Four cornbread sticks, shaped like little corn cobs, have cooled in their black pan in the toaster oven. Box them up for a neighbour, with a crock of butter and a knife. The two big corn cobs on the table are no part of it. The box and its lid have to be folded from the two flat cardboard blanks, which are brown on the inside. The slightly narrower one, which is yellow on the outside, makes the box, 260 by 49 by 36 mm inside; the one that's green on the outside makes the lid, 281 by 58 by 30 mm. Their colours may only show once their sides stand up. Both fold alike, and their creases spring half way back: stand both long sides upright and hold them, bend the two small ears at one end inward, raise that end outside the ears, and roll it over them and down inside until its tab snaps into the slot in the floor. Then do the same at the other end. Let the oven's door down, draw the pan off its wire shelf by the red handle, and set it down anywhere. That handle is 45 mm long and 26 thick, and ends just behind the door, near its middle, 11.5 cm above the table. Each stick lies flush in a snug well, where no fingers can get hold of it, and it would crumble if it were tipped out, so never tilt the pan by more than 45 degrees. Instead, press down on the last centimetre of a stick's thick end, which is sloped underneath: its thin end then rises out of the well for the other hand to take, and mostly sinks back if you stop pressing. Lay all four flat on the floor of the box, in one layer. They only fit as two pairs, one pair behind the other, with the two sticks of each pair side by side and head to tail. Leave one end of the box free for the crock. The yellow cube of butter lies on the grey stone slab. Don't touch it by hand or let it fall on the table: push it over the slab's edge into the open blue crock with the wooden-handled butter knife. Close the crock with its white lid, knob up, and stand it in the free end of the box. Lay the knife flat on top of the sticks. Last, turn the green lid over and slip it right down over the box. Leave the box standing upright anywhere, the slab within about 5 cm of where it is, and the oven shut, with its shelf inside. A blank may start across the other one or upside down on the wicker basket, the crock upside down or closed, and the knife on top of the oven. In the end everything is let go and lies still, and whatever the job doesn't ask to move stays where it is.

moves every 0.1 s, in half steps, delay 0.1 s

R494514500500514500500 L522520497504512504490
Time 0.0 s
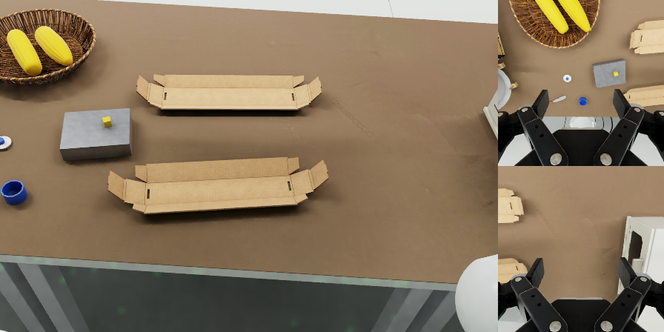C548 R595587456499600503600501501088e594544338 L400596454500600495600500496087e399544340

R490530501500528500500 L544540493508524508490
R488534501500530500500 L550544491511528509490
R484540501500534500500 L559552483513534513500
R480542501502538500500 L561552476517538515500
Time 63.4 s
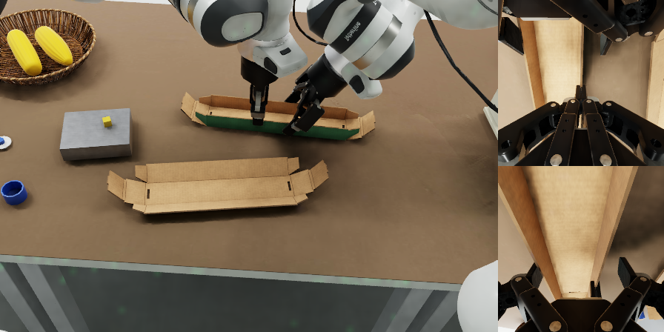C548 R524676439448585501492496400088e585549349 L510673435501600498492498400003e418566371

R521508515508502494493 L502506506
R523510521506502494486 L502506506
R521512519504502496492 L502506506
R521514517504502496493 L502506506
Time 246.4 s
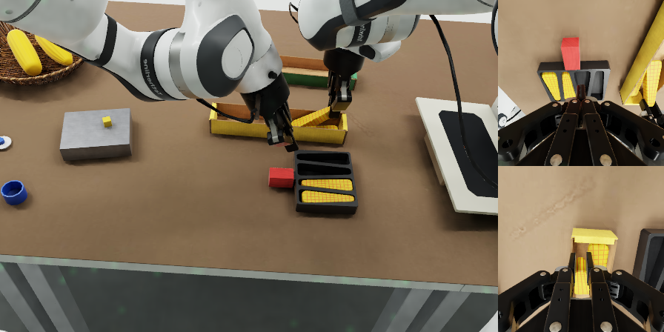C548 R549668438502600498499498400015e576546338 L525659404542591497506500600000e420547337

R500506498504500504512
R502506498504500502512
R502506498504500502505
R502506498
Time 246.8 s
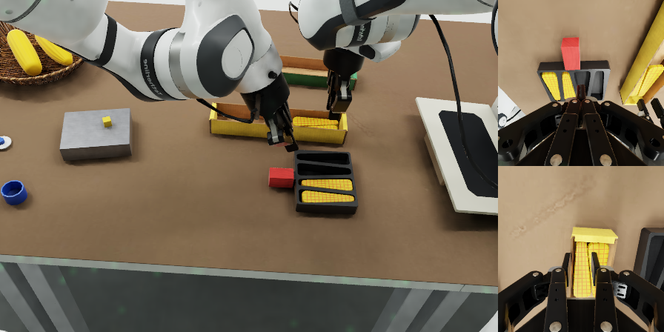C548 R549668438501600499499499400027e576546338 L525659404542591497506500600000e420547337

R502506498
R502506498
R502506498
R502504496
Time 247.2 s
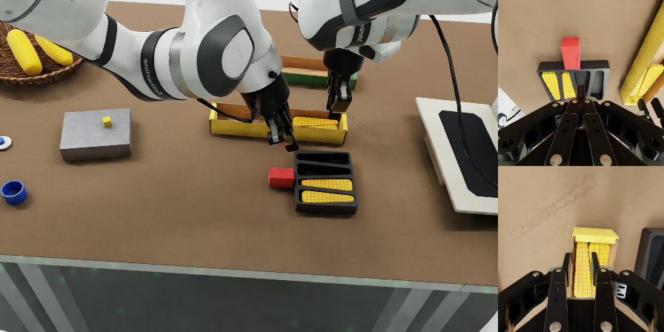C548 R549668439501600499499499400027e576546338 L525659404542591497506500600000e420547337

R502502494
R500500494
R499468484500500504500
R499440474500500508500
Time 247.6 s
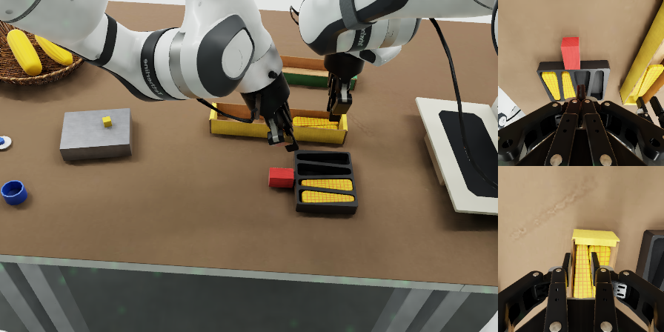C548 R549669439501600500499500400027e577546337 L525659404542591497506500600000e420547337

R500424466501500510500
R502434436499502516491 L511508489501500510518
R509452407499502522491 L523516477501500520518
R512472387497504526491 L532524468502502528517
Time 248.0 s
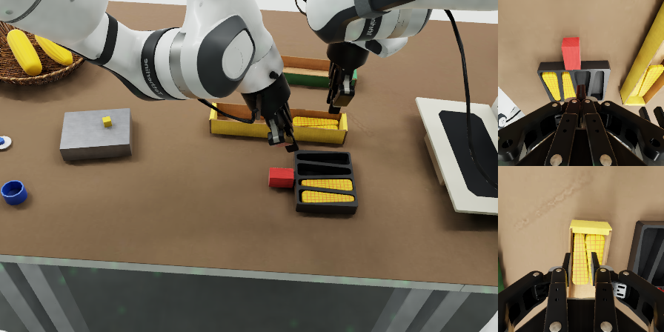C548 R548662436495600501499501400023e582543333 L525659404540592498506500600007e420547337

R509484379500504528492 L540530466502502532522
R505488378502504532493 L542536470500500532518
R501488378502504534493 L543538474500500534517
R501486378502504534489 L531532488499500524500
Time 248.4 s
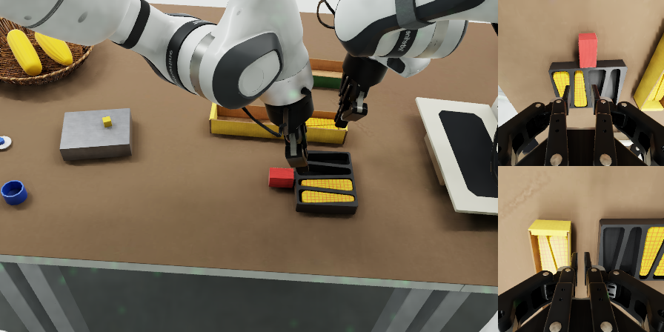C548 R549661422484599500497500400011e594540322 L530662397525597499506499600034e424548338

R501486384502504534489 L522524499499500514500
R502484396504502532490e598512396 L511518509498500506500
R501484414504502528500e579514409 L501514512
R502494432505502522500 L499510510
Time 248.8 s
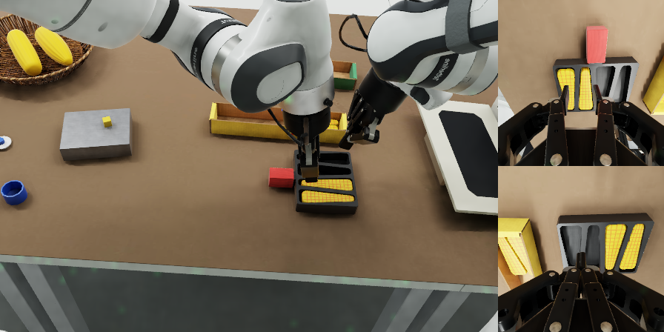C548 R549661407470595500495499400000e606540311 L533664395519598499506500600036e428550341

R501504448505502516500 L500508506
R500512460505502512500 L502508504
R500514468502502508500 L502508504
R501512476502502508500 L502508504
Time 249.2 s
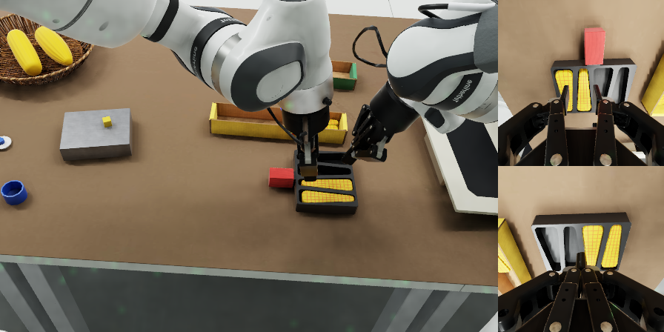C548 R549662400462593502494499400000e612541305 L533664396518598499506500600036e428551341

R503508482502502506500 L502506504
R503506484502500506500 L502504502
R501506484502500506500
R501506484502500508500
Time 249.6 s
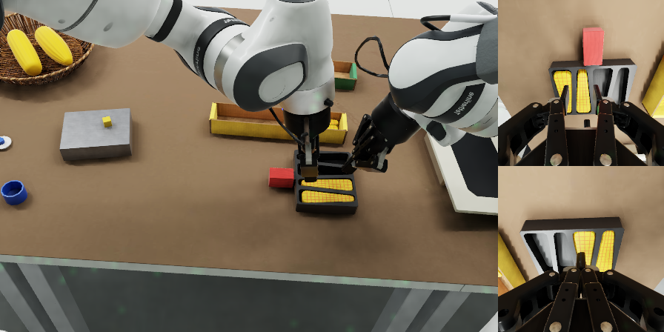C548 R550665397461592502494500400000e613542304 L533665396517598499506500600036e429551342

R499502488502500506500
R498498492
R496494494
R494492496
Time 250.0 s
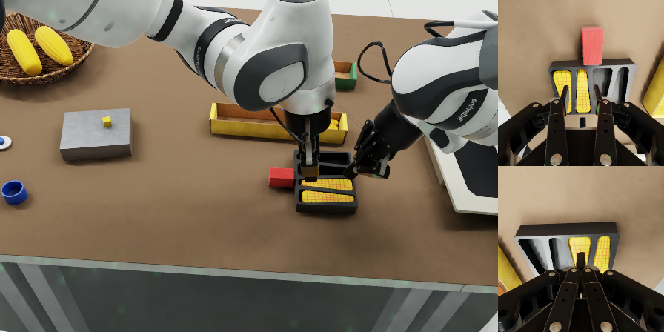C548 R550666396460591502494500400000e614542304 L533665396517598499506500600036e429551342

R494492496
R494492498
R494492498
R494492498
R496492498
R496492498
R496494498
R496496496
R496496496
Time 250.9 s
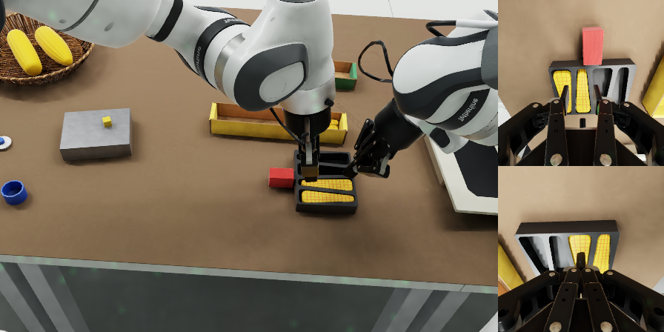C548 R550666395459591503494500400000e615542303 L533665396517598499506500600036e429551342

R496496498
R496496498
R496496498
R496496498
R496496498
R496496498
R498496498
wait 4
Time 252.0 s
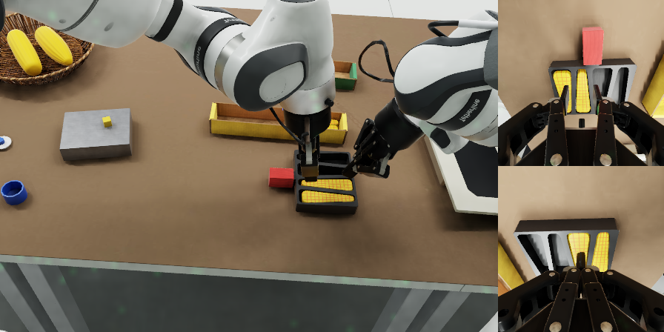C548 R550665395458591503494501400000e616542303 L533665396517598499506500600036e429551342

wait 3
R500518500 L498508498
R498536500 L498516498
R500544500 L498524498
R502548502 L500530500
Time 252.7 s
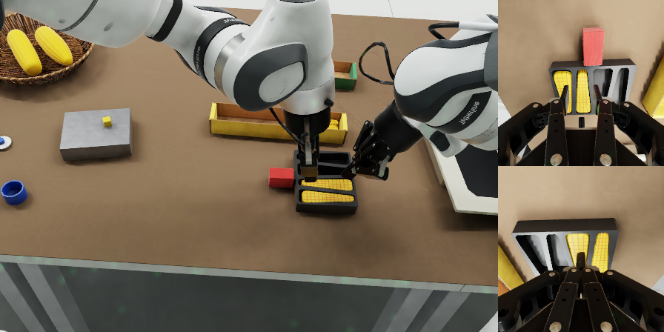C548 R549667395457590504494501400000e616542304 L533666396517599498506500600036e429551342

R504544506 L504530502
R506540508 L508530504
R506536508 L510530505
R506534508 L512530507
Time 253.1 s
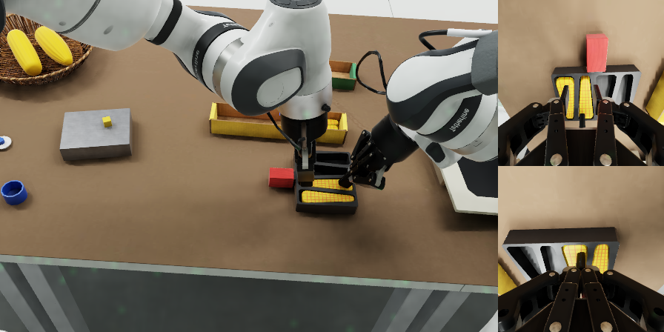C548 R549672394456590503493501400000e615542308 L531668395516599498506501600036e429551342

R506526508 L512530507
R506520506 L514530507
R506516504 L514526507502500496482
R504514504 L514522507502500496482
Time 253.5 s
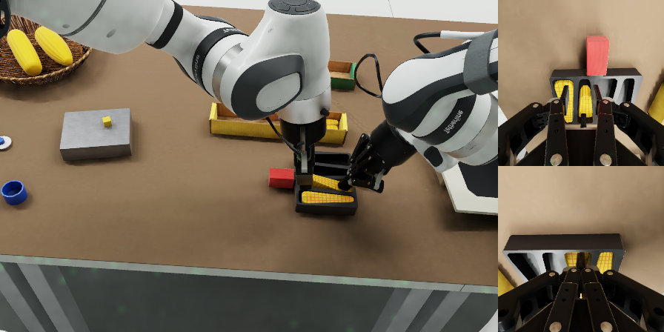C548 R549674395456590504493501400000e613541310 L531670395516599498507501600035e429552343

R504514504 L514518507502500496482
R504514504 L514516507
R506514504 L514516507
R506514504 L512516505
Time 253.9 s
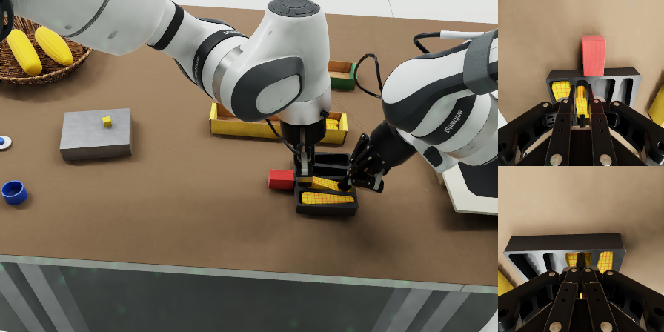C548 R549674395456590504493501400000e613541310 L531671395516599498507501600017e430552343

R506512504 L510512505
R506512504 L510510505
R506512504e473494512 L510508505
R506512504e473494512 L510508505
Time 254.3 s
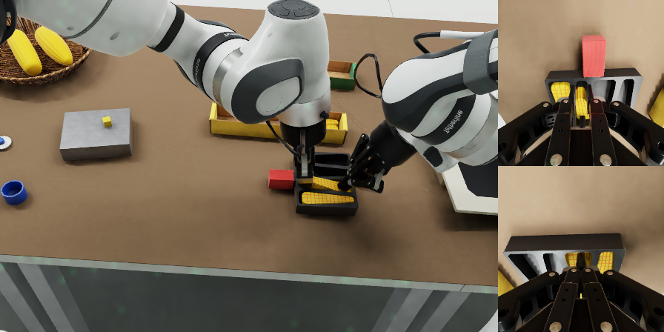C548 R549674395456590504493501400000e613541310 L532671395516599498506501600017e430553344

R506512504 L510508505
R512496503498500494500 L508508504502500498482
R518480503498500494500 L506506502502500498482
R528456502 L504504502500500500483
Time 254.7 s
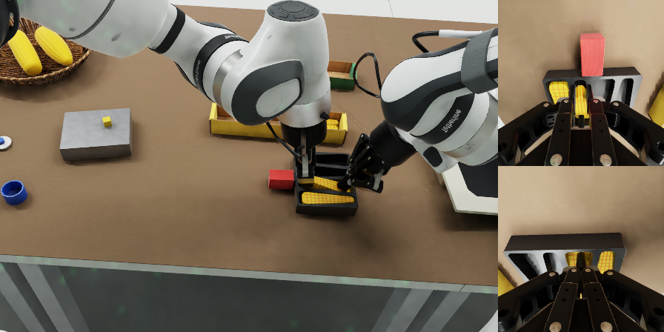C548 R549674395456590504493501400000e613541309 L532672396517599499506500600016e430553344

R536436502 L504504500
R552412499 L502480500
R566398496 L502458500
R554416495 L502436500
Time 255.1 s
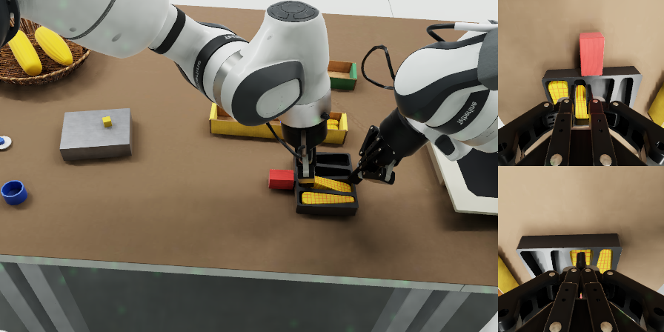C548 R554668395459591502495500400000e614542303 L533672396517598499506500600016e430553344

R534440494 L500416498
R516466491 L485406513498498504490
R507484490 L472404530498498506490
R507492490 L455428551496496508490
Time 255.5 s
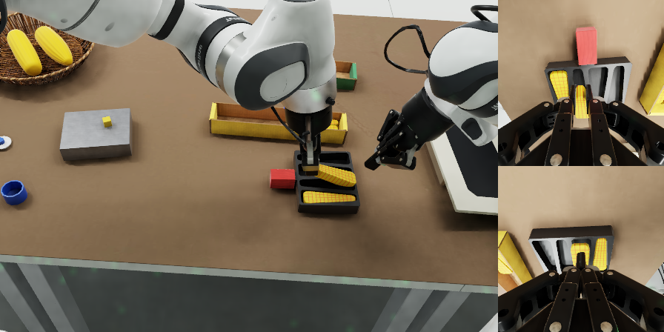C548 R559660396456590504494501400000e618544294 L533663398517598500507499600016e429551342

R510494491e491500484 L442452569497496510490
R510494491e491500484 L440474574497498512490
R510494491 L440486578497500514490
R510496491 L444490579497500514490
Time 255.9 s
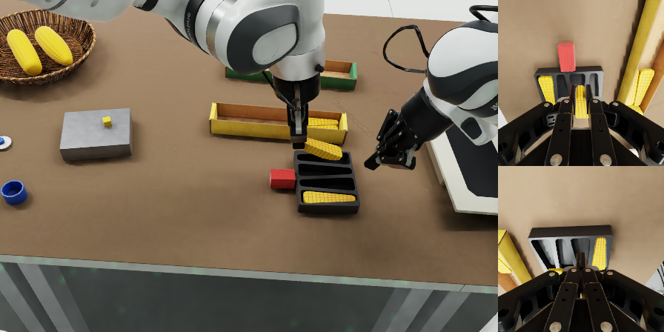C548 R559660395457590504494501400000e618544294 L526657407513599501503499600016e426550342

R508496494 L452492577497502512490
R508496494 L453494581497502512490
R508494494 L456494579497502512490
R508494494 L460494572497502510490
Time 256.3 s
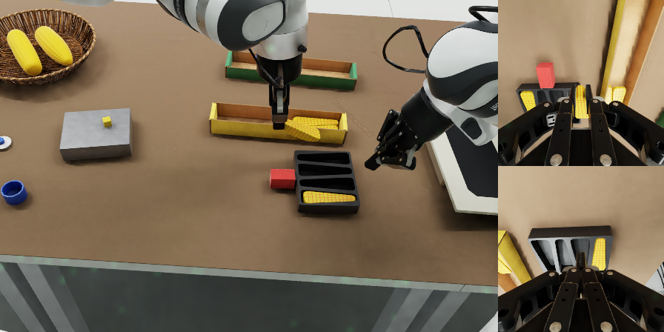C548 R559660395457590504495501400000e617544293 L518656419508600501500499600016e425551345

R508494494 L471494556496502508490
R508494494 L477500545496504508490
R508496494 L480504537496504508490
R506494496 L484504531496504506490
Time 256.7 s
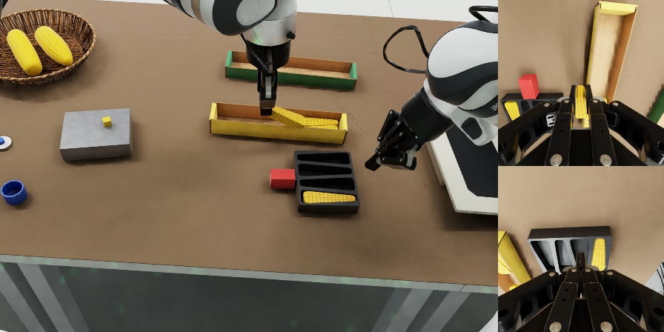C548 R559660395458590503494501400000e617544293 L512657427504600502499498600016e426553349

R504494498 L486504527494504506490
R502494498 L487502525494504504490
R502494498 L487502523496504504490
R502494498 L489500523496504504490
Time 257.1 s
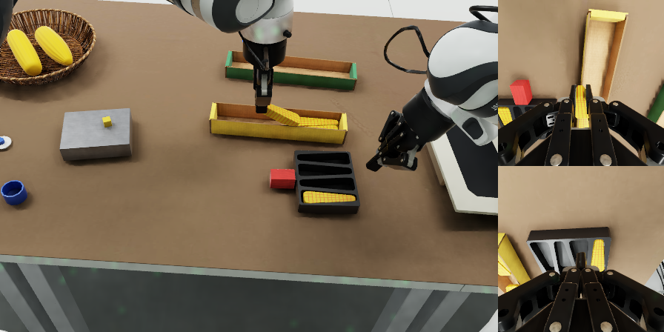C548 R559660395458591503494500400000e617544293 L510659431502600501499499600016e427554351

R502494498 L487500521496504504490
R502494500 L489500519496504504490
R502496500 L491498515496506504490
L494494508496506504490
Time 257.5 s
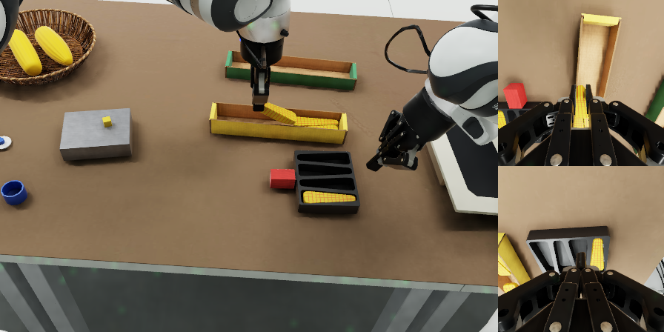C548 R559659394458591503493500400000e617544292 L509660433501600502498499600016e427555352

L496492506496506504490
L496492504496504502490
L498492504496504502490
L496492502496504502490
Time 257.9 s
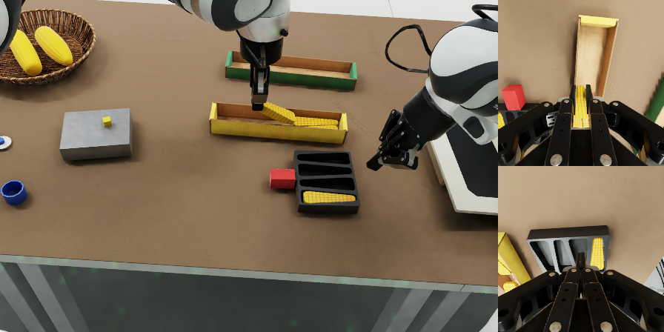C548 R559659395458591503493500400000e617544292 L509660434501600502498498600016e427556353

L496492502496504502490
L496492502496504502490
L496492502496504502490
L496492502496504502490
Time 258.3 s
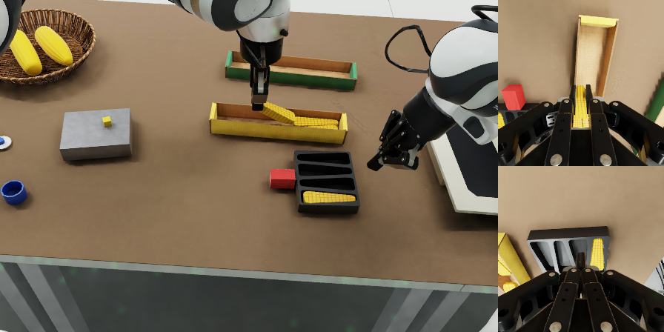C548 R560659395458591503493500400000e617544292 L509660434501600501499499600016e427556353

L498492504
L500496504
hold
hold
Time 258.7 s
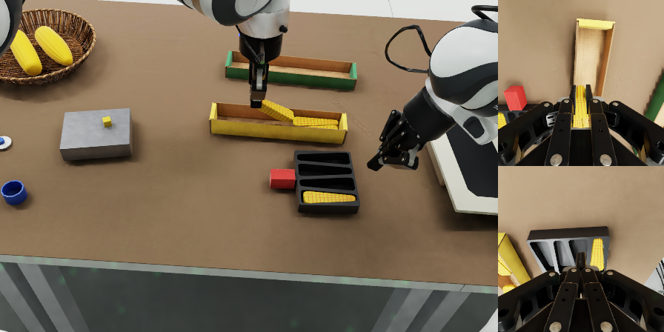C548 R560659394458591503493500400000e617544292 L508659434500600501500499600016e427556353

L504502498
L504500498
hold
L502500498
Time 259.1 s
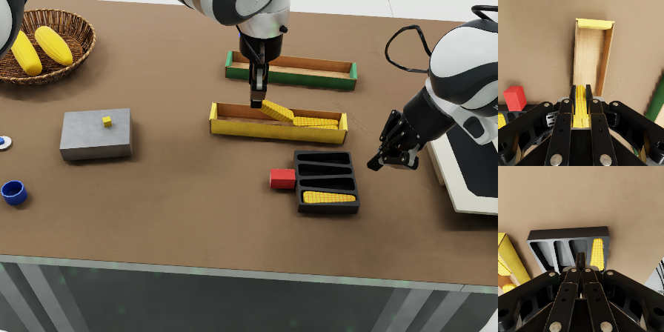C548 R560659394458591503493500400000e617544292 L508659434500600500500500600016e427556353

L502500496
L502500496
L502500496
L500510496
L498520496
L500532496
L500542496
L500540498
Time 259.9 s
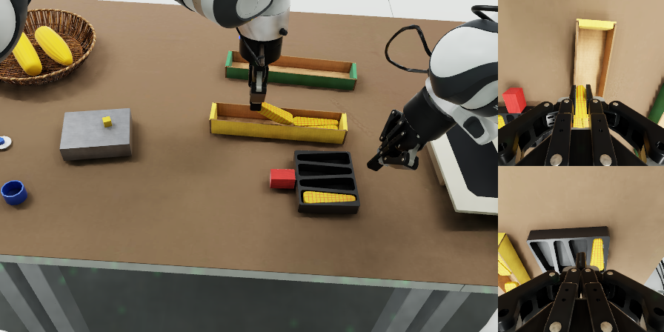C548 R560659394458591503493500400000e617544292 L508661434499600499500501600016e428557354

L502538500
L502532500
L500528500
L500520498
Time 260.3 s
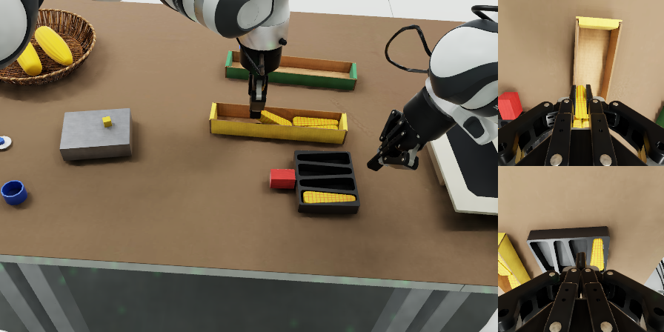C548 R560659394458591503493500400000e617544292 L508666434499600498500502600016e429558356

L500512498
L500506498504500498534
L498504498506500498534
L498504498506500498534
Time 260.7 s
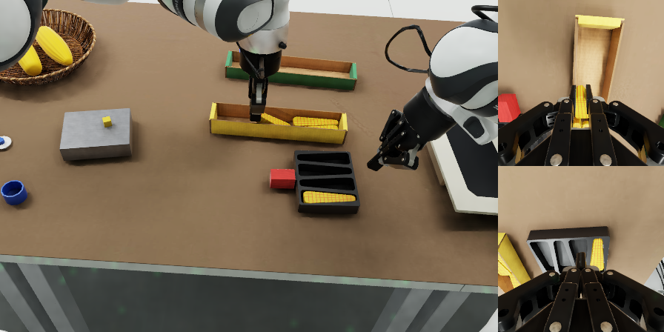C548 R560659395458591503493500400000e617544292 L508668434499600498500502600021e429559357

L498504498504500498524
L498504496504500498511
L498504496
L498504496
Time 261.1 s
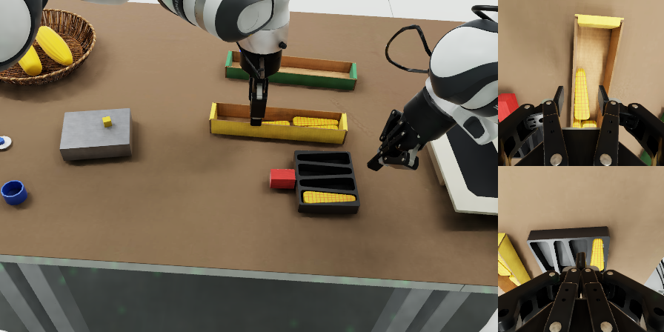C548 R560659395458591503493500400000e617544292 L508668434499600498500502600050e429559357

L498504496
L498504496
L496504496
L496502496
L494498496
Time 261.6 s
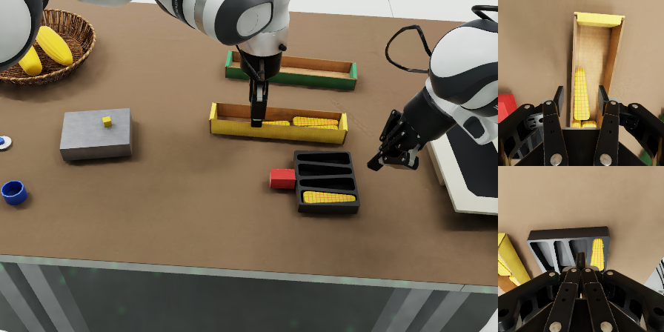C548 R560659395458591503493500400000e617544292 L509669434500600499500501600050e429559357

L510498495502508500500
L526498495502516500500
L532510494502514500500
L532520496502512500500
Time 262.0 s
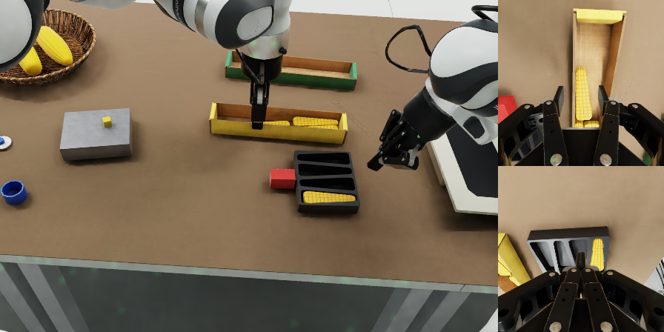C548 R560659395458591503493500400000e617544292 L510670434500600499504501600050e430559356

L528532502500506500500
L527542508
L519534511
L517522513
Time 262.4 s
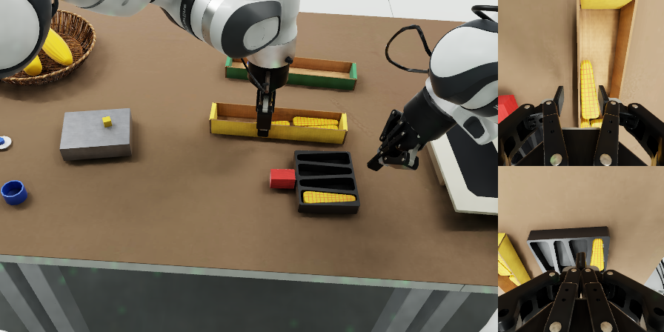C548 R560659395458591503493500400000e617544292 L513673432500600499507501600050e431560357

L515508515502500502473
L513500515502500502473
L513498515502500500474
L513500513500500500490
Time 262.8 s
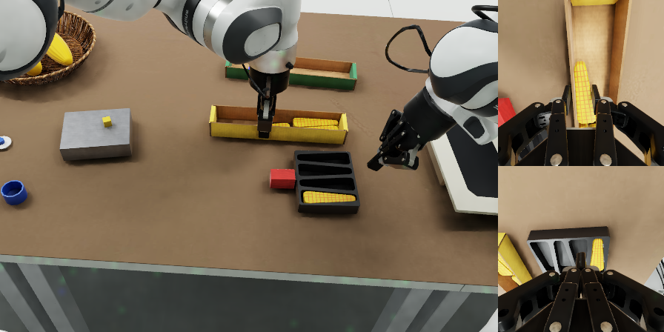C548 R560659395458591503493500400000e617544292 L513675432500600500508500600029e432561358

L511502511
L511502511
L511502511
L511502511
L511502509
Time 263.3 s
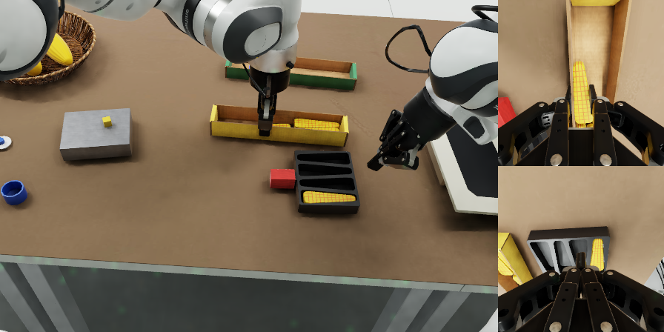C548 R560659395458591503493500400000e617544292 L514675432500600500508500600025e432562358

L508502508
L504502504
L502500498498500502511
L500500496498500502511
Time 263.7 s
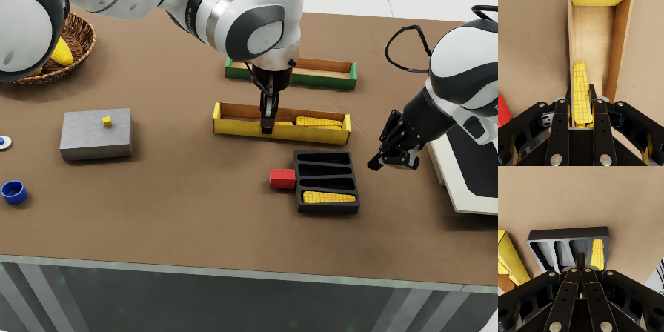C548 R560659395458591503493500400000e617544292 L515675434501600500508500600025e433563359

L498500494498500502511
L498500494
L498498492
L498496492
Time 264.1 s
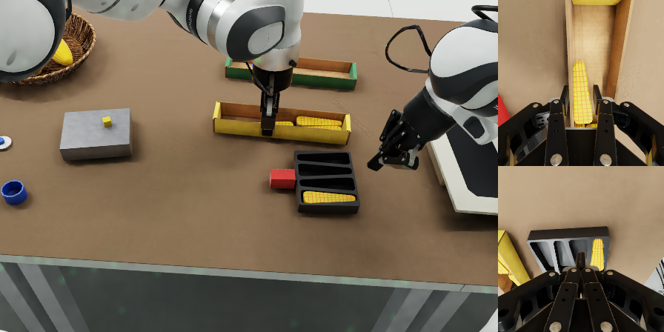C548 R560659395458591503493500400000e617544292 L515676434501600500508500600036e433563359

L498496492
L498496492
L496496492
L496496492
L498466494
